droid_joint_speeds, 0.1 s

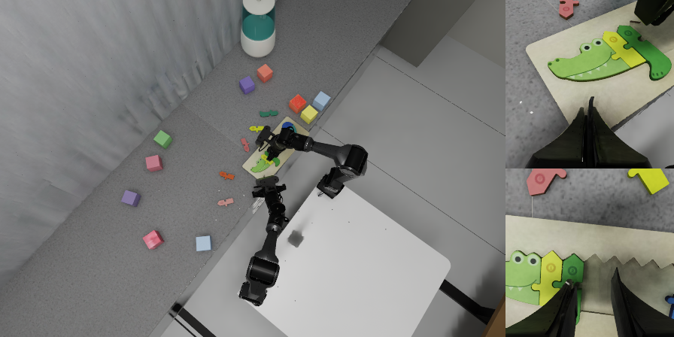R joints 14 84 -60 -4 58 14, 294 -242 45, 26 -3 -96, 8 -100 5, 29. L joints -69 104 -60 77 26 -99, 237 -109 17, 63 -45 -63, -61 -79 -5, 0. Camera 80 183 1365, 17 -22 -96, -79 -61 0

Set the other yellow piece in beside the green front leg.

[-0.40, 0.35, -0.45, 0.25, 0.13, -1.17, 0.61, 0.00, 0.00, 0.00, 0.00, 0.00, 0.00, 1.00]
